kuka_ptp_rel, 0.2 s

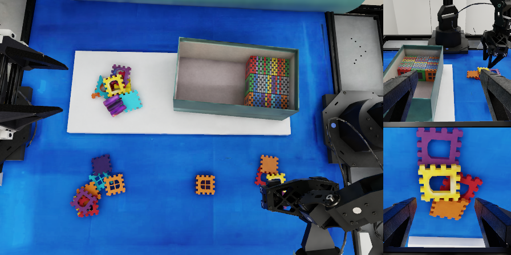R joints 38 -1 40 -8 54 -51, -152 -237 60, 12 3 -99, -8 100 2, 58. L joints -1 -56 71 0 -16 -1, -2 188 297, -1 -100 2, -100 1 2, 61. Camera -130 10 655, 20 -5 -98, 1 -100 6

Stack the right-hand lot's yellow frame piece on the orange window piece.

R: PTP_REL {A1 -0.04, A2 0.02, A3 -0.10, A4 -0.10, A5 -0.03, A6 0.09}
R: GRIP(58.6)
